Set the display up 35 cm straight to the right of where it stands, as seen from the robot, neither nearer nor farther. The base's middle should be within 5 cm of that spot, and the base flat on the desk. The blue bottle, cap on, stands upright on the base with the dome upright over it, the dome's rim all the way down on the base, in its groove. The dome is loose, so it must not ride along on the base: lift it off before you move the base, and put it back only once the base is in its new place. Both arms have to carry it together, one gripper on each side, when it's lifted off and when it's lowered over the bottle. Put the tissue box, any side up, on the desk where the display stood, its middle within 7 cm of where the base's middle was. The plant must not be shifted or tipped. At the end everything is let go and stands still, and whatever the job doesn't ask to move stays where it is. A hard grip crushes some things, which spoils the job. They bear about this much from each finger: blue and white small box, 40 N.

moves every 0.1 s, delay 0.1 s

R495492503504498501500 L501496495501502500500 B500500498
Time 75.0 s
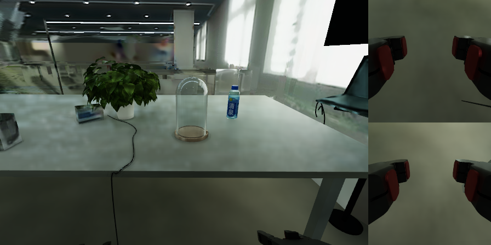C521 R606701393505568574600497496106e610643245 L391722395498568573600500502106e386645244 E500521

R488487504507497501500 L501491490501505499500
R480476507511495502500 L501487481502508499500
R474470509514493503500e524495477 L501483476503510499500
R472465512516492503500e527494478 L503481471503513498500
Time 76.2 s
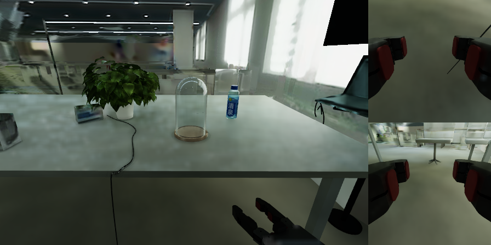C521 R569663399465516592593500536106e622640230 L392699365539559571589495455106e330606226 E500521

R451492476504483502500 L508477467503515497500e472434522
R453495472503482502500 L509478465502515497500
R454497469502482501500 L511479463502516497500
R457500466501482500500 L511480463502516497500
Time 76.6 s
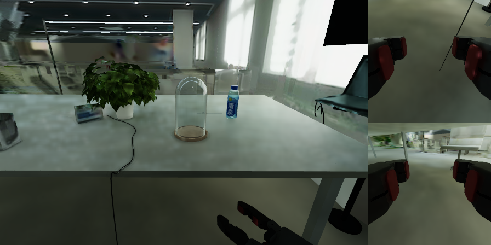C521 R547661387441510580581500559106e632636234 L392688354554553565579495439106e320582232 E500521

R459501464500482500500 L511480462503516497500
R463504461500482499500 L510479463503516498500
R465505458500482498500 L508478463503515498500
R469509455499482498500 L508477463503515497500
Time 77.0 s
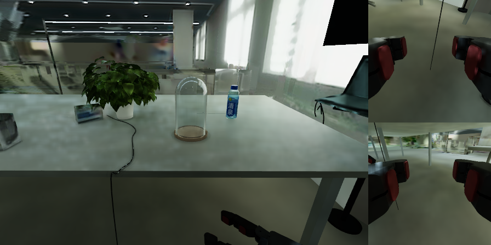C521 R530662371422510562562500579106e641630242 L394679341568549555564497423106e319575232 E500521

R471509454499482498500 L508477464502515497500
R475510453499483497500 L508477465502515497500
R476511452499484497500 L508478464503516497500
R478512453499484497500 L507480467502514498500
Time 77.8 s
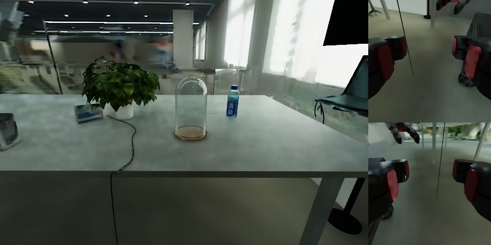C521 R509670333404519520520500598106e646623256 L397663319586541531533501406106e319574234 E500521

L503499493
L503500495
R500500502 L502500495
R500500502 L502500495
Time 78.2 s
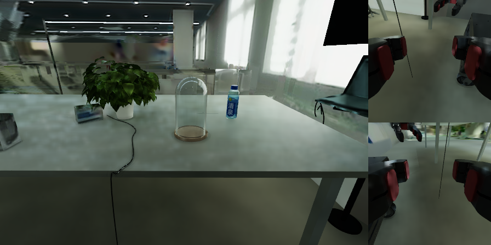C521 R509671332403519518518500598106e646623257 L397662318586541529532501405106e319573234 E500521

L503500495
L502500497
hold
R500493500e500493499 L500494499e500493501
R500486500e500486499 L500486500e500486501
R500483500e498481498 L501484498e500484500
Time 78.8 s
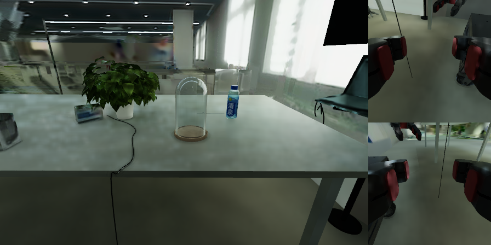C521 R509670332403520518518500598106e647622257 L397661317587541529531501405106e319572234 E500521

R500482500e498479499 L501482500e500482500
R500481500e499481499 L500481501e500482500
R501484501e497480498 L501485498e500483500
R500482501e497479499 L500482500e500482500
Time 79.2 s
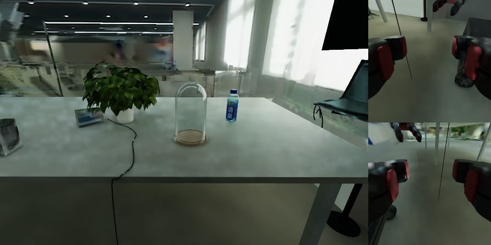C521 R509669333403519518518500598106e647622257 L398661316587541528531500405106e319572234 E500521

R500481500e499480499 L500480502e500482500
R500481499e500481499 L500481500e500482500
R501484501e498480499 L500485497e500483500
R500482500e497479499 L500482500e500482501
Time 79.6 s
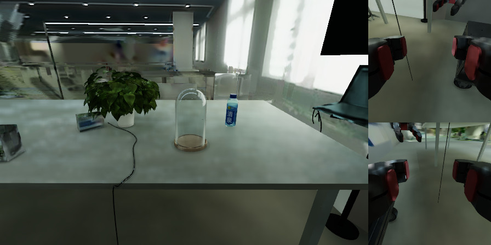C521 R509669333403519518518500598106e647622257 L398661316587541528531500405106e319572234 E500521

R500482500e499480499 L499481502e500482500
R500482500e500481499 L500482501e500482500
R500483500e498481499 L501485498e500483500
R500482500e498479499 L500482500e500482500
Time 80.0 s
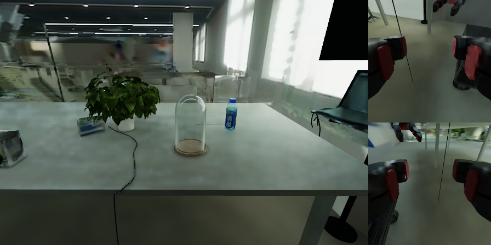C521 R509669333403519517518500598106e647622257 L398661316587541528531500405106e319572234 E500521

R500482500e499481499 L499480502e500482500
R501484501e497480499 L500485498e500483500
R500482501e497479499 L501482499e500482500
R500481500e499480499 L500480501e500482500
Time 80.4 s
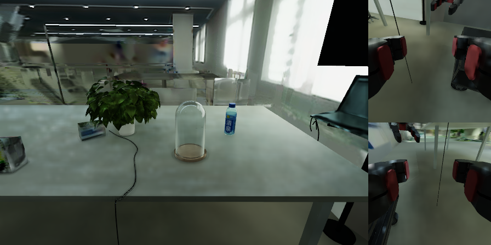C521 R509669333404519518518500598106e647622258 L398662316587541527530500405106e319573235 E500521

R500482499e500481499 L500482501e500482500
R500484500e498480499 L500486498e500483500
R500482500e497479499 L500482500e500482500
R500481500e499480499 L500480501e500482500
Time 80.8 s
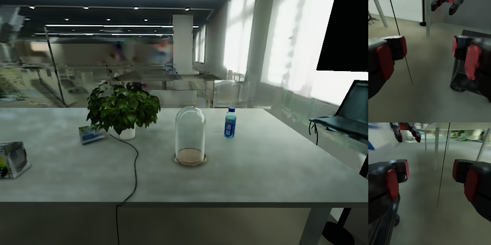C521 R509670333403519518518500598106e647622257 L398662316587541527530500405106e319573235 E500521

R500482500e500482499 L500481501e500482500
R500484501e498481499 L500485498e500483500
R500482501e497479499 L500482500e500482500
R500481500e499480499 L500481501e500482500
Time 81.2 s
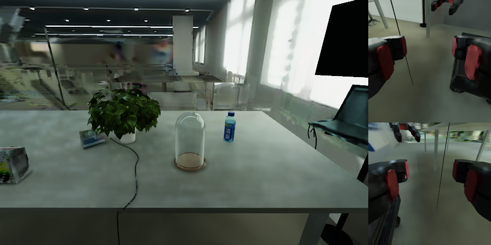C521 R509670333404519518518500598106e647623257 L398662316587541528530500405106e319573235 E500521

R500482500e500481499 L500482501e500482500
R501484500e498480499 L500485498e500483500
R500482500e498479498 L500482500e500482500
R500481500e499481499 L500480502e500482500
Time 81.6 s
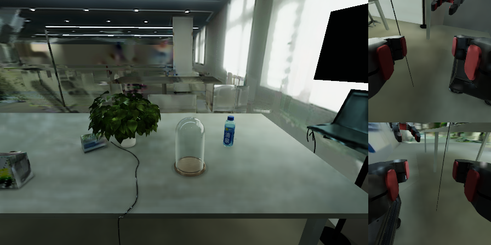C521 R509670333404519518518499598106e647623258 L398662316587541528530500405106e319573235 E500521

R500482500e500482499 L500482500e500482500
R501484501e498480499 L500485497e500483500
R500483500e498479499 L500482500e500482500
R500482500e499480499 L500481502e500482500
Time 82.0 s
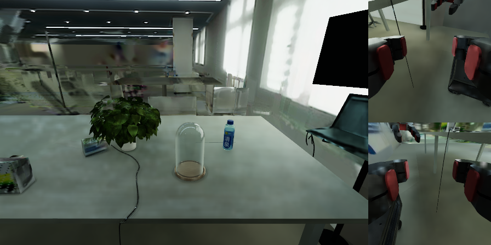C521 R509670333404519518518500598106e647623257 L398662316587541528530500405106e319573235 E500521

R500482500e500481499 L500482500e500482500
R500482500e500482499 L500482500e500482500
R500483500e498481499 L500485498e500483500
R500481500e498479499 L500482500e500482500
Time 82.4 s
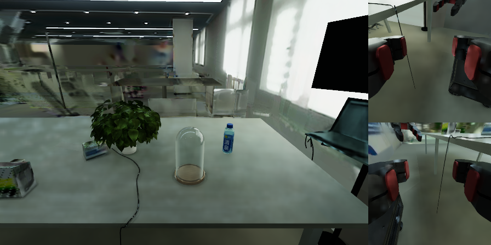C521 R509670332403519517518500598106e647622257 L398661317587541528531500405106e319573234 E500521

R500482501e499481499 L500481502e500482500
R501484501e497480499 L500485498e500483500
R500482500e497479499 L500482500e500482500
R500482500e499480499 L500480501e500482500
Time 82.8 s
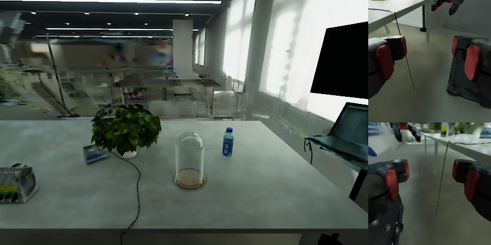C521 R509670333404519518518499598106e647623257 L398662316587541528530500405106e319573235 E500521

R500482500e500481499 L500481501e500482500
R501483501e498480499 L500485498e500483501
R500482500e498479499 L500482500e500482500
R500482500e499480499 L500481501e500482500
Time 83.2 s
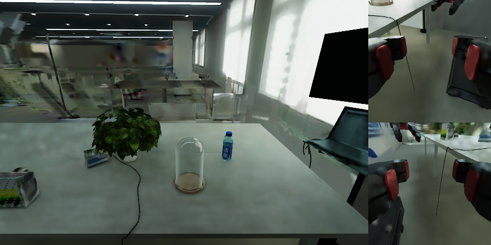C521 R509669333404520518518499598106e647622257 L398661317587541528531501405106e319573235 E500521

R500483500e497480499 L500485497e500483500
R500482500e497479499 L500483499e500482500
R500482500e498480499 L500480502e500482500
R500482500e499481499 L500481501e500482500
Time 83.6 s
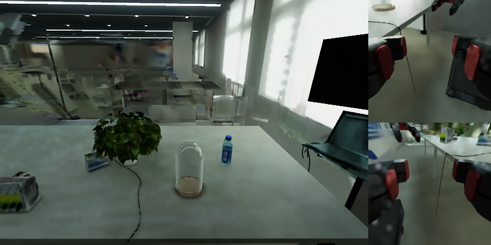C521 R509670333404519518518499598106e647623257 L398662317587541528531500405106e319573235 E500521

R500482500e500482499 L500482501e500482500
R501483500e498480499 L501485498e500483501
R500482500e498479499 L500482500e500482500
R500482500e499481499 L499481501e500482500
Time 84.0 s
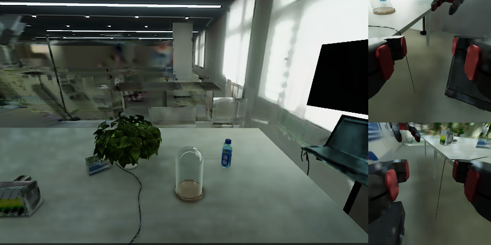C521 R509669333404519518518500598106e647622257 L398661317587541528531500405106e319573235 E500521

R501484501e497480499 L500485498e500483500
R500482501e497479499 L500483499e500482500
R499487500e499486499 L500486502e500488500
R499494500e500494499 L500494500e500495500
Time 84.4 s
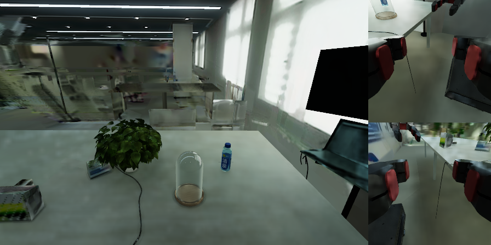C521 R509670333403519518518500598106e646623257 L398662317587541528530500405106e319574235 E500521

R500499500e500498499 Le500499500
Re500498499 Le500500500
Re500499499 Le500500500
Re499499499 Le500500500
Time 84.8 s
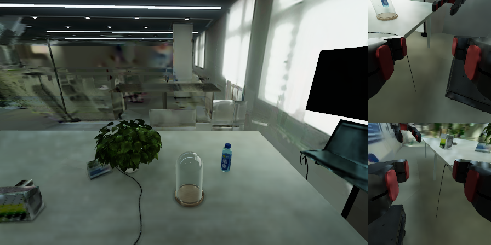C521 R508669333403519518518500598106e646623258 L398661317587541528531500405106e319573234 E500522

hold
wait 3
E500639
E500639
E500596
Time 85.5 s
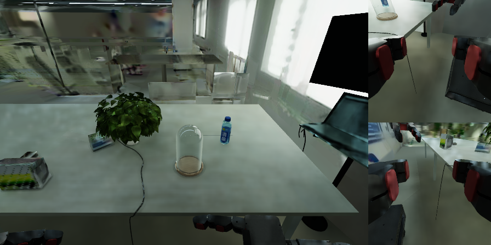C536 R508666330403519518518499598106e646619254 L398658314587541528531501405106e319569231 E500532

E500529
hold
hold
B505498500
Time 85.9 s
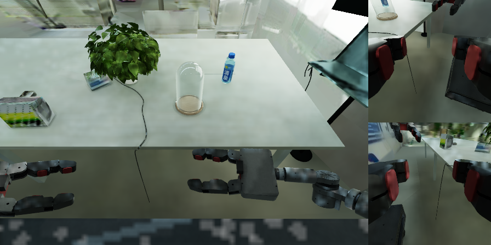C549 R508662328403519517518499598106e646616253 L397654311587541528531501405106e319566229 E500549

B509495500
B513493500
B516491500
B518490500
B518490500
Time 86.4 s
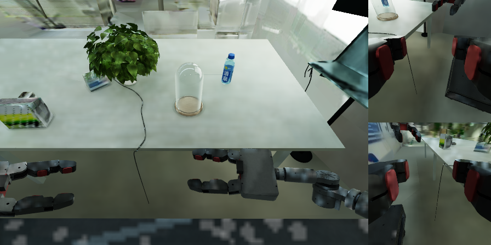C549 R508662328403519517518499598106e646616253 L397654311587541528531500405106e319566229 E500549

B518490500
B518490500
B518490500
B518489500
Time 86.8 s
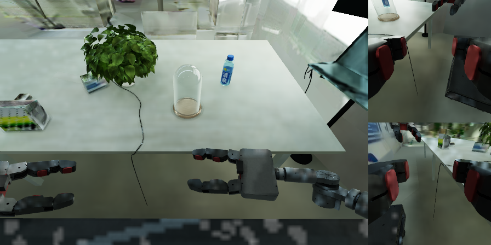C549 R508662328403519517518499598106e646616253 L397654311587541528531500405106e319566229 E500549

B518489500
B518489500
B518490500
B517490500
